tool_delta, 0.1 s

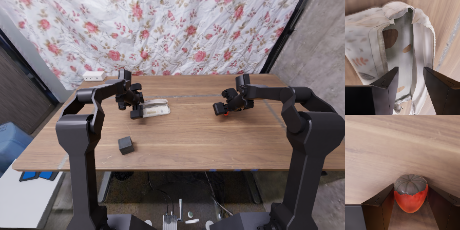R 284 522 525, -12 87 48, 97 0 25, 39. L -174 500 554, 26 84 48, -11 -47 87, 31. Camera 545, -1 73 69, 100 1 0

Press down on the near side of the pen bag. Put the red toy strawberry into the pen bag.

R500500500500500500492 L501501503501500499500
